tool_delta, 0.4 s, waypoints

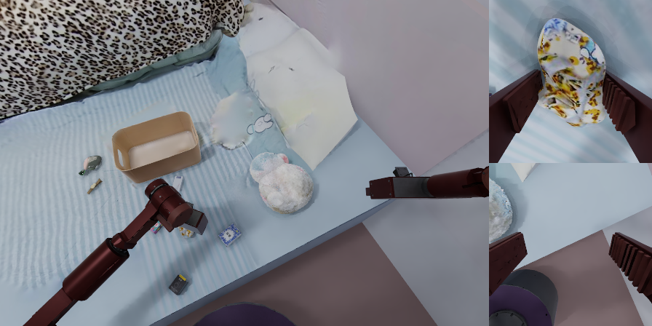R 378 585 248, 1 94 34, 100 -1 0, 76. L -193 772 207, 1 100 0, 93 -1 -36, 49. Base. Head 0 60. Camera 784, 0 87 50, 100 0 0

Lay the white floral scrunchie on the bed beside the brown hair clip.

R500500500500500500500 L500500500500500500493 B500500500
